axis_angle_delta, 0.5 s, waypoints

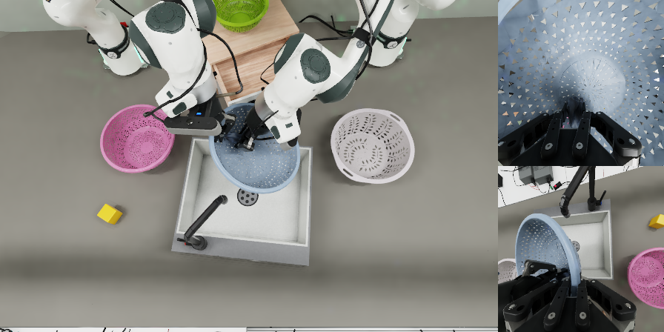R 499 -83 308, 17 13 -98, -13 -98 -15, 12. L 484 -27 250, 3 -47 -88, 97 -21 14, 35. Camera 843 23 1026, -34 -3 -94, 1 100 -4

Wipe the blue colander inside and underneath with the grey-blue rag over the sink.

right position: -0.3 -0.1 -0.6; rotation: -0.77 0.63 0.08 0.5; gripper: 0.0
left position: 7.0 -0.8 -0.6; rotation: 0.94 0.01 0.34 2.0; gripper: 0.0
